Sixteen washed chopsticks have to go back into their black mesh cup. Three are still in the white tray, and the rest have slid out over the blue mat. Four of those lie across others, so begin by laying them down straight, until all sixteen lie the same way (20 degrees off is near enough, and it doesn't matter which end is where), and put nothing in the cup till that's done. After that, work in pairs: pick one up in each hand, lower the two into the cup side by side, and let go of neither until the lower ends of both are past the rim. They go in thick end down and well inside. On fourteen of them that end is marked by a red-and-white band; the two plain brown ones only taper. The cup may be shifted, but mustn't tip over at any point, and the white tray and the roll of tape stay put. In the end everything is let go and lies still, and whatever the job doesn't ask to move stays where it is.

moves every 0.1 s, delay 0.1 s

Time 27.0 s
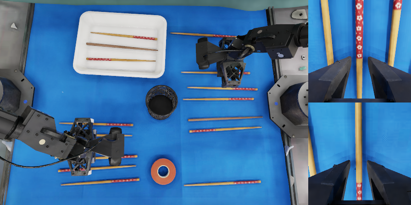C578 R555666314495600500499500600018 L450666251499600500503500400018

R498477501 L500478500
R496471499 L504471499
R494471498501498502500 L508470499499499498500
R483474491501496501500 L521474504499498498500
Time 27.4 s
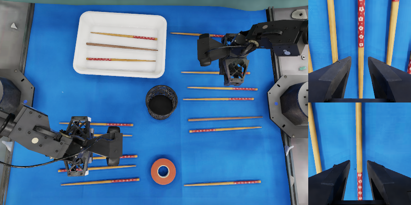C578 R555660314496600499500501600018 L450660252498600501503501400018

R473476483502494500500 L531476509499497499500
R470479480502493499500 L535479512499496499500
R469489479502495499510 L537489514500498499506
R467498479501498499510 L540497513500500499506
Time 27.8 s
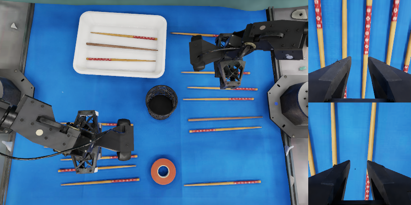C578 R547653309497600501495499600020 L459653255499600500506500400020

R466504477500499498505 L542502514
R475502483 L532502511
R481506488500503499500 L526507508500503499500
R485511491499508499500 L523512506500506499500
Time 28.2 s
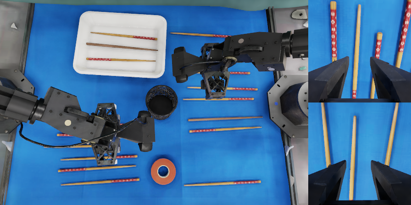C578 R538654302499600501495499600028 L470654260499600500506500400024

R489517493499506499500 L517518503500505499500
R493518495 L512519502
R495515497 L507516501
R497513498 L505513500
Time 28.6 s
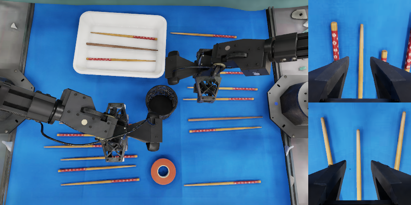C578 R535660301501600500501500600028 L474660261499600500502500400024

R498512498 L503513500
R500512497 L502511500
R501508496 L500509501
R501507497 L500508501
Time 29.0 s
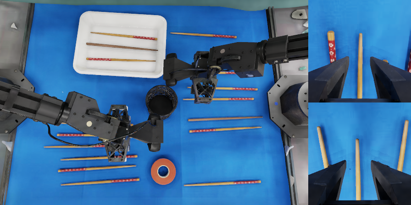C578 R534664301501600500501500600028 L475664260500600500502500400024

R502508497 L501509501
R502506497 L500507501
R502506498 L501506500
R501506499 L501507499
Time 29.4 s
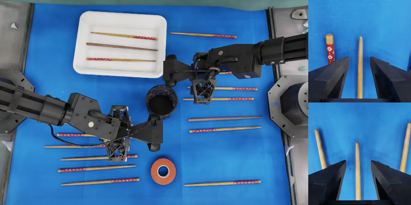C578 R534666301500600500501500600028 L475666260500600500502500400024

R501504499 L501505498
R501503499 L501503498
R501502499 L501503499
R500502499 L501503498
R501502499 L501503498
R501503499 L501503499
R501503499 L501503498
R501502499 L501503498
R501503498 L501503498
R501503499 L501503499
R501502499 L501503498
R501503499 L500504499
R501502499 L501503498
R500502499 L501503499
R501503499 L501503498
R501503499 L500504498
R501503499 L501503499
R501503499 L501503498
R501503499 L501503499
R501502499 L501503498
R501503499 L501503498
R501503499 L501503498
R501503499 L501503499
R501501498500499500486 L501501499500500500490
